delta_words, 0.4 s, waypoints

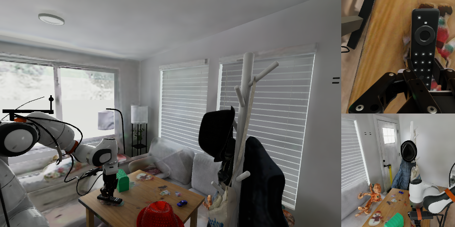R -335 614 904, -1 100 -1, 28 1 96, 32. Camera 647, 0 12 99, 100 -3 0

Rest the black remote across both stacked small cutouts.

R left 1 down 6 away 4 tipright 1 close 32
